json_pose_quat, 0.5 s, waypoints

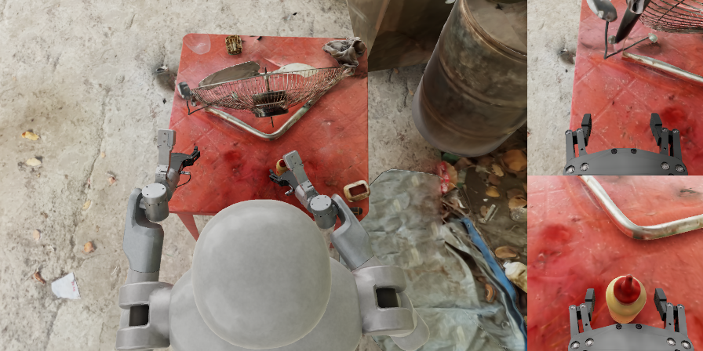R 431 -84 49, 75 37 -55, 44 -90 0, 69. L 469 218 162, 80 -14 -58, -17 -99 1, 69. Camera -9 -13 1267, 32 -1 -95, -6 -100 -2
{"right": {"position": [0.431, -0.084, 0.049], "rotation": [0.108, -0.858, -0.196, -0.462], "gripper": 0.069}, "left": {"position": [0.469, 0.218, 0.162], "rotation": [0.042, 0.885, -0.072, 0.458], "gripper": 0.069}}

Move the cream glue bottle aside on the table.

{"right": {"rotation": [0.109, -0.857, -0.199, -0.462], "gripper": 0.028}}
